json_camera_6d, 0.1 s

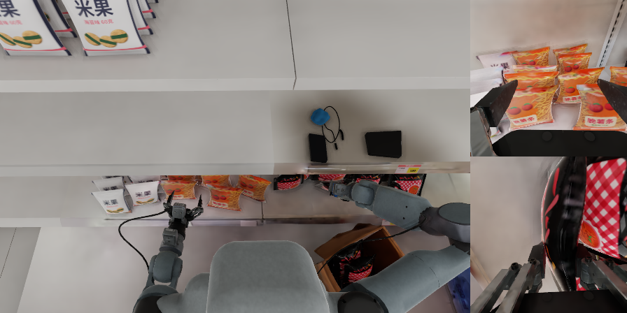R 463 142 1347, 3 4 100, 17 -99 3, 29. L -180 137 1153, 12 -71 69, 99 13 -4, 101. Camera 1323, -1 -45 -89
{"right": {"position": [0.463, 0.142, 1.347], "rotation": [-0.985, -0.166, 0.034, 0.167, -0.985, 0.030], "gripper": 0.029}, "left": {"position": [-0.180, 0.137, 1.153], "rotation": [0.063, -0.687, -0.724, 0.991, 0.132, -0.038], "gripper": 0.101}}

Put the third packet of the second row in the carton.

{"right": {"position": [0.463, 0.142, 1.342], "rotation": [-0.985, -0.167, 0.034, 0.168, -0.985, 0.032], "gripper": 0.023}, "left": {"position": [-0.180, 0.137, 1.153], "rotation": [0.063, -0.687, -0.724, 0.991, 0.132, -0.038], "gripper": 0.101}}
